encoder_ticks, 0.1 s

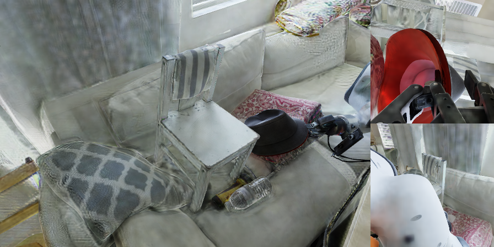R joints -52 98 -15 -71 78 65 -92, 371 -204 200, 55 82 14, -23 -2 97, 36. Camera 267 587 865, 52 -52 -68, -74 -67 -5
1459,3158,1873,1239,2941,2788,997,36

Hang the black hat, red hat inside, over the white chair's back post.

1459,3158,1873,1239,2941,2788,997,0
